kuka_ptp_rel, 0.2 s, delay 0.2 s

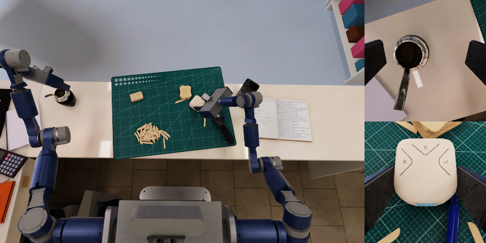R joints -53 87 82 -84 32 93 -38, 566 -124 35, 33 46 -82, 81 -59 0, 61. L joints -157 -76 91 -67 -17 120 19, 572 516 194, 24 -10 -97, -31 -95 2, 86. Camera 70 -22 1127, 34 -1 -94, 1 -100 2

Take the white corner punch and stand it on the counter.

R: PTP_REL {A1 3.30, A2 1.26, A3 -0.70, A4 -0.53, A5 0.66, A6 3.59, A7 0.40}
R: GRIP(44.7)
